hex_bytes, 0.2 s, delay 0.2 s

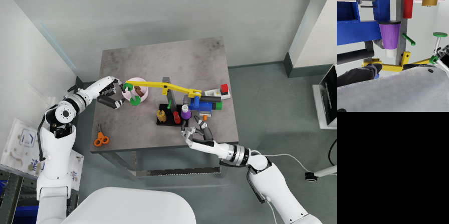R -40 756 359, -38 -5 92, -92 -1 -38, 33, tips -39 123 190, -45 174 208, -50 121 152, -70 125 143, -91 130 136. L -268 706 447, 71 70 7, -4 -6 100, 23, tips 22 99 202, 22 158 213, 33 118 159, 55 122 155, 77 127 151. Camera 908, -13 88 46, 99 15 0

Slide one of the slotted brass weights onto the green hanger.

8008008008008008009AD80080080080080080080080080080080080080080080084676F84D6DF95585AAC77FF7F1802800810803800800800800800800800800800
